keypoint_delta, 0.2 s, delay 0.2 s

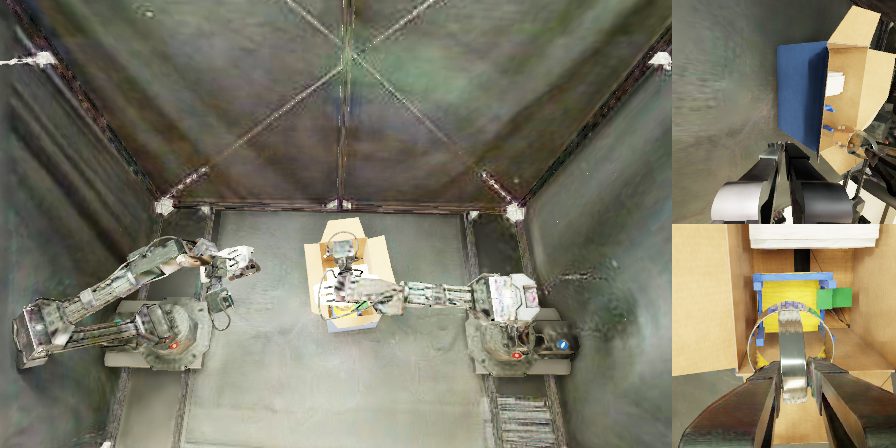R 36 986 294, -3 97 25, 99 -1 16, 12. L -185 967 349, 56 82 9, 81 -57 11, 0. Camera 1239, 1 90 44, 100 -1 0

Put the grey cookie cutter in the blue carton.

R502513501510499503487500499 L500500500500500500500500500
